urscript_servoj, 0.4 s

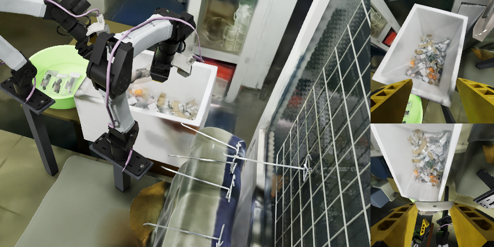R joints -1 79 73 -75 -16 63, 257 -185 520, 16 26 -95, -87 -41 -26, 55. L joints -16 65 40 -31 25 28, 252 81 465, 38 -55 -75, -80 -60 4, 78. Camera -490 -666 1300, 59 28 -76, 54 -83 12
servoj([-0.0161, 1.3821, 1.2710, -1.3031, -0.2732, 1.1071]) # right
rq_move(107) # right
servoj([-0.2755, 1.1317, 0.7024, -0.5423, 0.4331, 0.4919]) # left
rq_move(45) # left

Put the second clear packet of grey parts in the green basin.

servoj([0.1804, 1.5923, 1.4118, -1.3444, -0.2730, 1.3168]) # right
rq_move(122) # right
servoj([-0.4054, 1.1233, 0.7419, -0.4921, 0.4396, 0.4476]) # left
